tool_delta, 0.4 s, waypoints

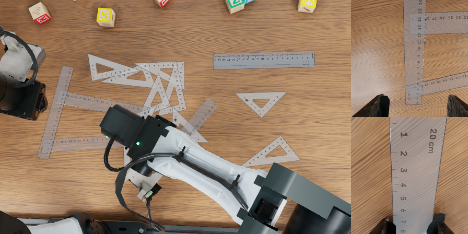R -97 837 46, 1 100 4, -77 -2 64, 36. L -355 732 130, 1 100 0, 97 -1 -24, 47. Camera 851, -11 99 13, 99 11 0

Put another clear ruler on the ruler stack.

R500500502500500500492 L500500500500500499501
